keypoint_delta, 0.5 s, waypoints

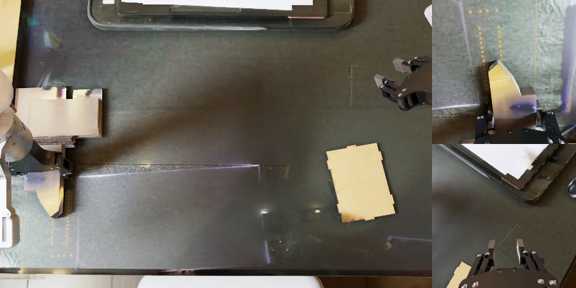R 246 712 300, -46 70 54, 77 1 64, 32. L -298 839 185, 0 100 -8, -100 0 -4, 58. Camera 856, -2 96 27, 100 2 0

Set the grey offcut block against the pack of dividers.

R500500500496500497503500503 L500500500488500500513500501
